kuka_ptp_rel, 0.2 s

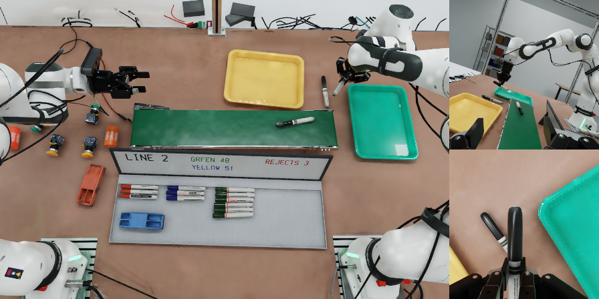R joints -9 27 11 -105 -4 132 40, 649 -498 121, 1 4 -100, -59 -81 -4, 17. L joints -13 26 11 -120 -95 87 125, 547 229 260, 0 -100 0, -94 0 35, 76. Camera 7 3 1092, 34 -3 -94, -1 -100 3

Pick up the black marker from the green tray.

R: PTP_REL {A1 0.73, A2 1.31, A3 2.42, A4 1.70, A5 -1.75, A6 -0.91, A7 -9.79}
R: GRIP(0.1)
L: GRIP(76.1)
